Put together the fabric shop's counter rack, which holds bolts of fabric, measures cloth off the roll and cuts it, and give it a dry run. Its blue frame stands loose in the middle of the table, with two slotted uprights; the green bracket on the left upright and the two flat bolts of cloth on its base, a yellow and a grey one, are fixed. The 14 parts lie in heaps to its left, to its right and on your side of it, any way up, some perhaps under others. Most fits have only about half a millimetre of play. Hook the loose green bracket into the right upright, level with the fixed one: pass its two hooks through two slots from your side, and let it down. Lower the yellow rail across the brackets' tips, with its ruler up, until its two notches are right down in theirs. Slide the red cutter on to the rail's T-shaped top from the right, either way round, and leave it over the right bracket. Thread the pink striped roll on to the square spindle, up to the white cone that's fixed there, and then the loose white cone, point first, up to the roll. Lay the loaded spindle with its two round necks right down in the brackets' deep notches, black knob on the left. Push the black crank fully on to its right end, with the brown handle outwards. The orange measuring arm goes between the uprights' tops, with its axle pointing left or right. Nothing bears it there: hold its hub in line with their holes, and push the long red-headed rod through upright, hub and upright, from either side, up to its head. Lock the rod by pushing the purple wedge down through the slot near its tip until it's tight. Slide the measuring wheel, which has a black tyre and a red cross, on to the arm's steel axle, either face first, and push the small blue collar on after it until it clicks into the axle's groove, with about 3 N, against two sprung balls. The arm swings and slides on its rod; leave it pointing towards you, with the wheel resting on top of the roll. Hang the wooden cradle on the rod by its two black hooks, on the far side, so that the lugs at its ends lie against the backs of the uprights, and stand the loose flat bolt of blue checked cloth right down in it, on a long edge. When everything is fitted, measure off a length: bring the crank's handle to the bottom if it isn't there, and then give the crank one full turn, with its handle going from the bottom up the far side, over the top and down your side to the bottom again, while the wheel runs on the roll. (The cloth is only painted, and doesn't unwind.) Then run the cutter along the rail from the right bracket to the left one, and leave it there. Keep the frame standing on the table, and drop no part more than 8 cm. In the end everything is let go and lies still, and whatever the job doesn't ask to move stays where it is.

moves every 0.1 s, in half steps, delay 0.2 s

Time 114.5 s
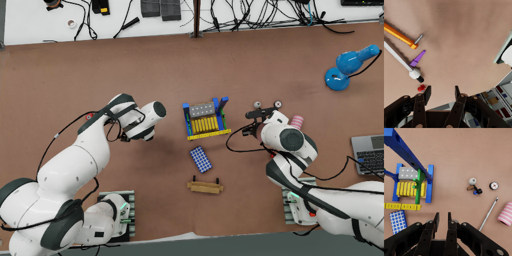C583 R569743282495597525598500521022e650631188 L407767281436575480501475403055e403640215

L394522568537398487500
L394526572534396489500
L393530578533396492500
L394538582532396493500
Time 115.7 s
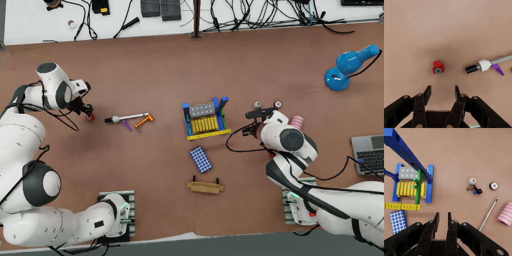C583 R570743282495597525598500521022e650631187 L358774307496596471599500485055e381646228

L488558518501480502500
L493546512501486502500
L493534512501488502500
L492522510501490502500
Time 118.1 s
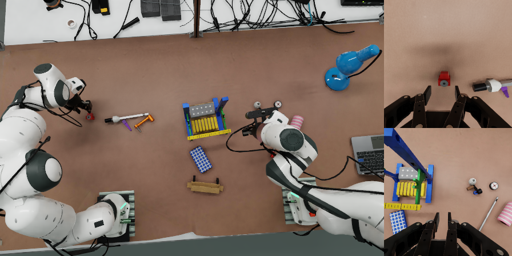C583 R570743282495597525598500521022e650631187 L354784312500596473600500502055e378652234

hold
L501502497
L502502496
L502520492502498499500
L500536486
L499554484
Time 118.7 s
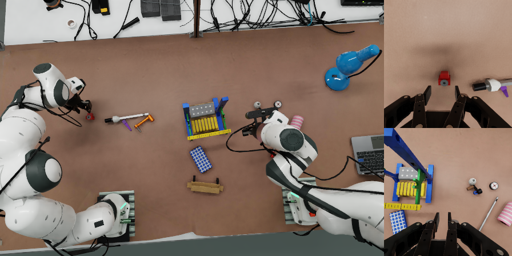C583 R570743282495597525598500521022e650631187 L354783312500596473600500502055e378652234

L496568483502498499500
L497568488
L495566493
L496558501
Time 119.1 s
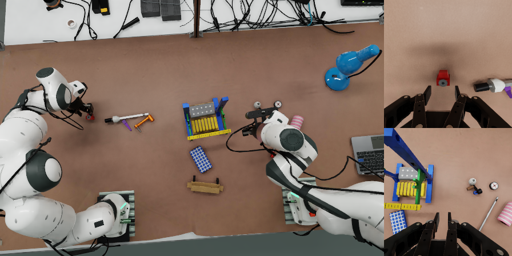C583 R570743282495597525598500521022e650631187 L354788308501596472600500502055e378652235

L495548503
L495540503
L495534506
L495526506
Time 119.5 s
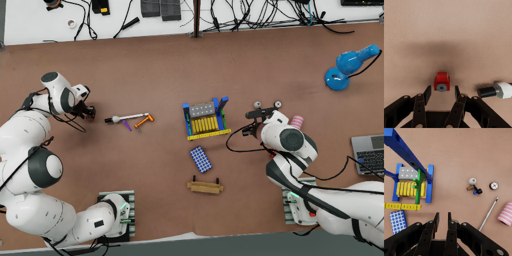C583 R570743282495597525598500521022e650631187 L354794306501596472600500502055e377654237

L494522509
L494518509
L494518509
L494518509
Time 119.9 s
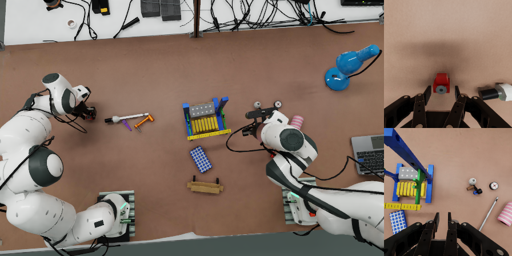C583 R570743282495597525598500521022e650631187 L354796306501596472600499502055e377655237

L494518509
L495516506
L498512504
L499506503
L501500504
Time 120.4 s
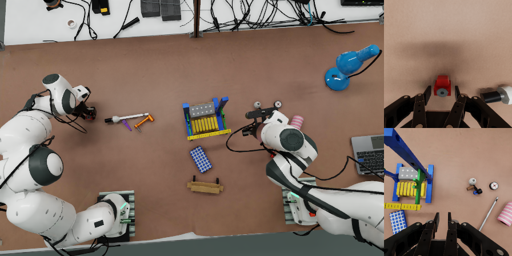C583 R570743282495597525598500521022e650631187 L354798306501596473600500503055e377655238

L501496504
L501496504
L501496504
L502496503
L502496503
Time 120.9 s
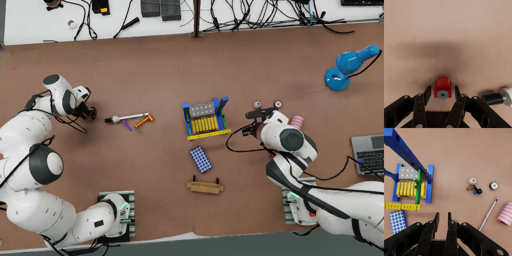C583 R570743282495597525598500521022e650631187 L353799306501596473600500503055e376656238

hold
hold
hold
L498498497
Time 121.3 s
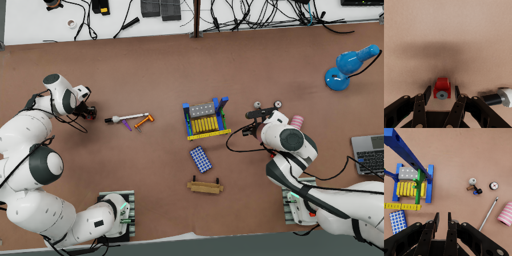C583 R570743282495597525598500521022e650631187 L354799307501596474600500503055e376656238

L499498496
hold
hold
hold
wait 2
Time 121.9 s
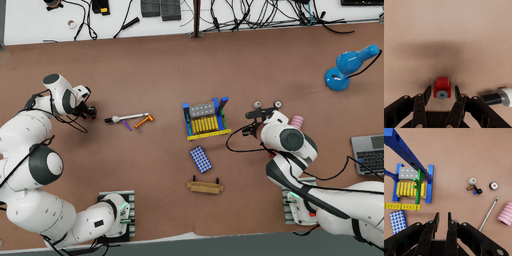C583 R570743282495597525598500521022e650631187 L354799307501596473600499503055e376656238

hold
R500500500500500500512 L497500499500500500460
R500500500500500500512 L497500499500500500460
R500500500500500500512 L497500499500500500460
L499500498500500500463
L500500500500500500463
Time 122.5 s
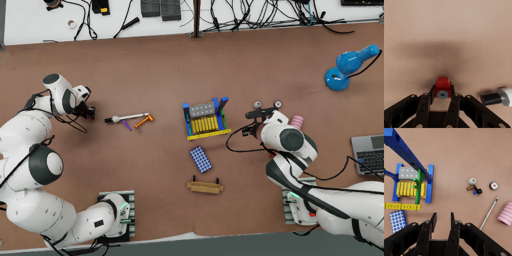C583 R570743282495597525598500521034e650631187 L354799307501596473600499503037e376656238

L500500500500500500463
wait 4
R490480500496498505500 L500482500
R479460502494496509500 L501466502
R457424505489492520500 L507438500503502501490
R436394505480486528500 L514414500
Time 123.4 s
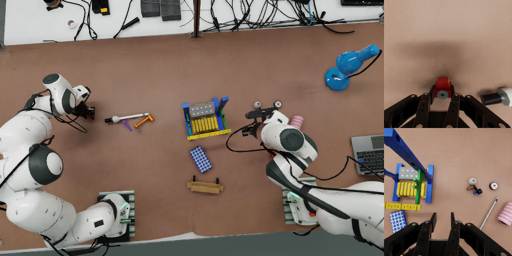C583 R570742282495597525598500521034e650631187 L354798307501596473600499503037e376655238

R416364504474482537500 L555400492510512500490
R402346506471478542500 L591396481515518497490
R395338509470476545500 L630400467521526495490
R391336511470474548500 L651404455523532494490
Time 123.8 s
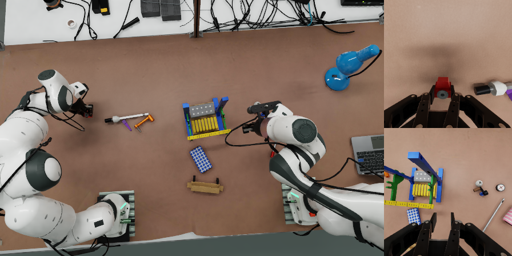C583 R563727283483597519596513524034e653631186 L356788309501597475600499501037e378651233

R388338514470474548500 L661406452527534494490
R384342519470474548500 L663408451528536491490
R384356526470476545500 L659410452529536490490
R385368530471476542500 L655410454528536488490
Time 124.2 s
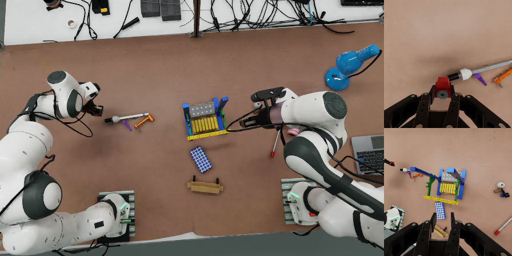C583 R551701282461592504588536529034e656631189 L377774306499599484599499487037e386641219

R394394534476478536500 L652412456530534487490
R404416534480480531500 L651412459530534487490
R413464528486486522500 L651412462529534485490
R420500521490490517500 L651410462527536486490
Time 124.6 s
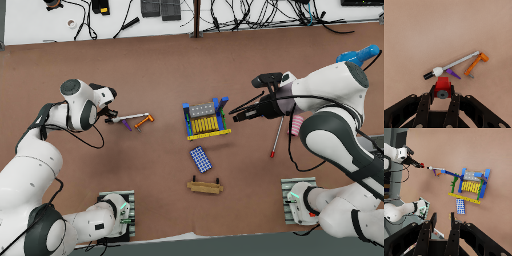C583 R540681282445583489578555531034e653630195 L401761302502600496595497470037e394635202

R438516519493492512500 L650410465527536486490
R451516517495492511500 L650410468529536485490
R461508522498494511500 L651412469528536484490
R466500525500496510500 L650412468528536484490
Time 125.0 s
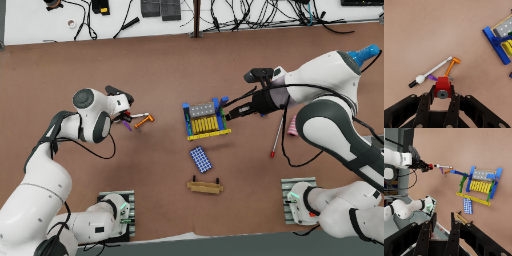C583 R533679282442580483574560530034e650630200 L424748297507600506588496453037e398633187

R469500526500496510500 L651412469526536482490
R469500526500498510500 L649410470526536482490
R473504524498498508500 L652408474524536481490
R479506519 L654406477524536481490
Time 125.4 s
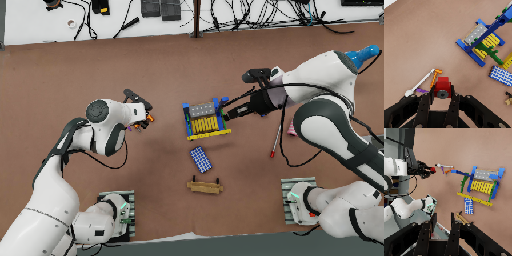C583 R532679282442579483573560531034e649630201 L444737294514598514580497440037e399633178

R488504511 L658402479522536480490
R495500503 L659402481521536478490
R501494497 L661402480521536478490
R504494495 L660402482520536476490
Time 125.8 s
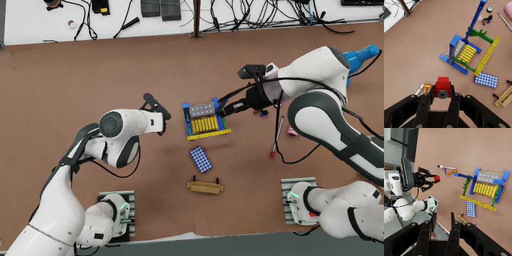C583 R529680285439577482571563531034e646631205 L470723288525594522566500425037e398633172

R505494494 L660406482520536476490
R507498493 L660408485517536476490
R508500494 L647422491514532478490
R508500494 L633432496511528480490
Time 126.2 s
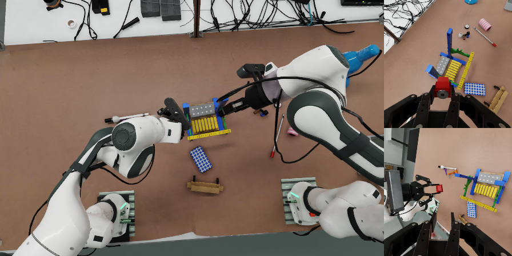C583 R528679285439577482571563532034e646631205 L489711284535590526554503416037e398633171

R508500494 L610448505508524483490
R507500493 L592458507506520484490
R507502493 L574466510504516485490
R505504494 L562470509503514486490
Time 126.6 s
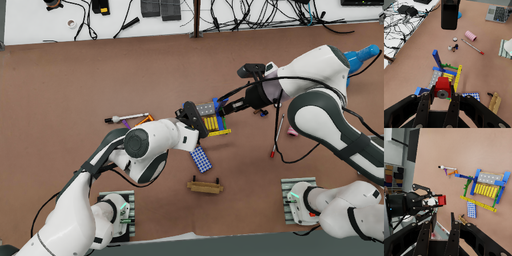C583 R528679285439577482570563532034e646631205 L508700280545585527542507409037e399633175

R504506495 L546478507502510489490
R503504498 L534484508502506489490
L526488509502504492490
L521490510502504492490
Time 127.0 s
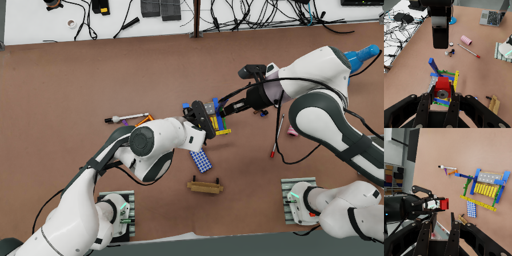C583 R529679285439577482571563532034e647631204 L514697280548584526537507407037e400633178

L520490508502504492490
L518490509502504492490
L517492508500504493490
L512496507
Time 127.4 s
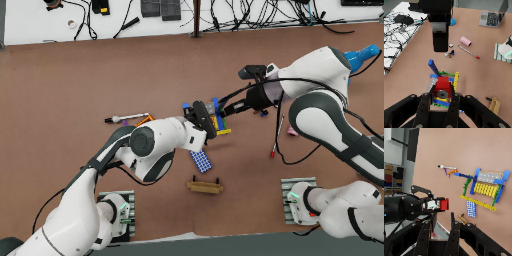C583 R529679285439577482571563532034e647631204 L515697280550583526537507407037e401633179

L506498505
L501498504
hold
hold
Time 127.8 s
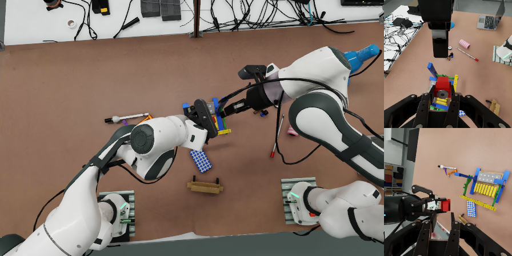C583 R529679285439577482571563532034e647631204 L517696281552582525535506407037e401633180

hold
L498500497
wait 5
R490514500
R481526496502502496500
R470542492
R460556491501502494500
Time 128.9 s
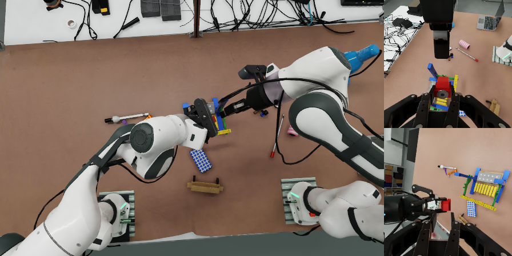C583 R529679285439577482571563531034e647631204 L517696282552582525535506407037e401633181

R458560492
R461558496
R466550499
R470542499
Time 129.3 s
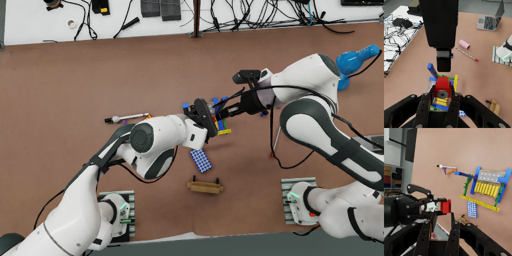C583 R525684283440578482572563530034e646631204 L517696282552582525535506407037e401633181

R474534498
R477528499
R480522499
R483518500
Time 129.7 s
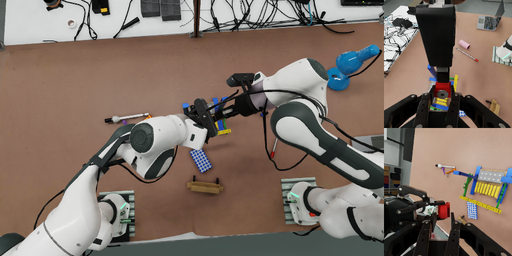C583 R522689282440578482573562530034e644631206 L517696282552582525535506407037e401633181

R486516500
R486514500
R488514501
R491510501
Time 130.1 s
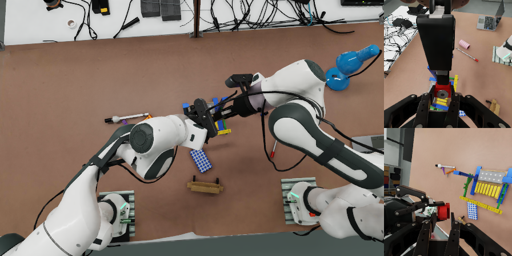C583 R521690282441578483573562530034e644631206 L517696282552581525535506407037e401633180

R497504502
hold
R501496502
R501496502
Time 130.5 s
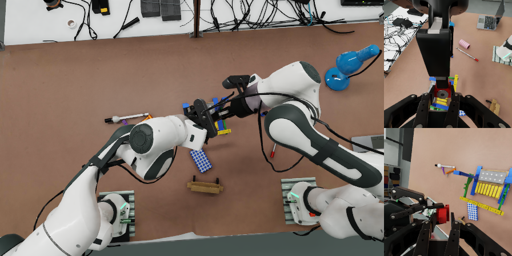C583 R520692282441579482573562530034e643631207 L517696281552582525535506407037e401633180

R501496502
R501496502
R501496502
R501496502
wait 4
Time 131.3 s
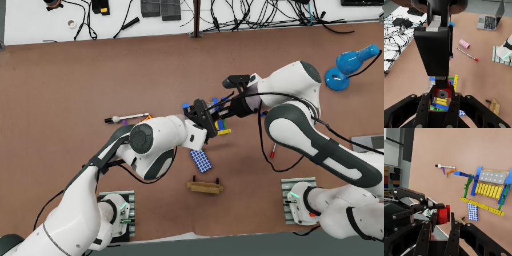C583 R520691282441579483573562530034e643631207 L517696281552582525535506407037e401633180

hold
R503500501502500499466
R503500501502500499466
R503500501502500499467
R503500501500500500482
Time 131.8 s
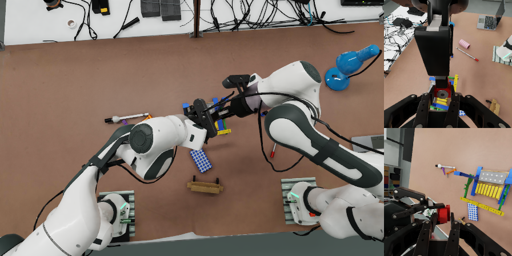C583 R520691282440578483573562530033e643631207 L517696281552582525535506407037e401633180

R503500501500500500484
R503500501500500500484
R503500501500500500484
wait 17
L500500500500500500516
L500500500500498500516
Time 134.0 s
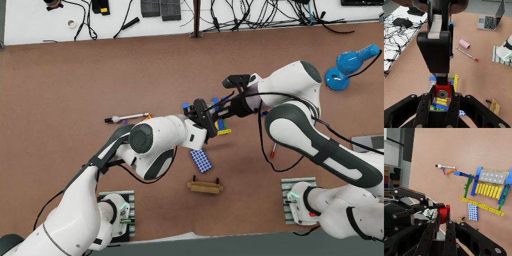C583 R520691282440578483573562531016e643631207 L517696281552582525535506407037e401633180

L500500500500498500516
L500500500500500500510
R497502492
R495502489
